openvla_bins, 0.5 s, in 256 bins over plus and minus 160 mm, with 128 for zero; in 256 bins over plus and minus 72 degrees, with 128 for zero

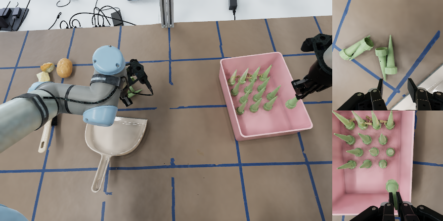R 428 -50 679, 4 42 91, 99 -13 1, 9. L -169 -57 823, -9 22 97, 54 83 -13, 48. Camera 797, -5 -41 -91

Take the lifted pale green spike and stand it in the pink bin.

131 150 176 128 128 128 0 125 134 156 129 127 127 140
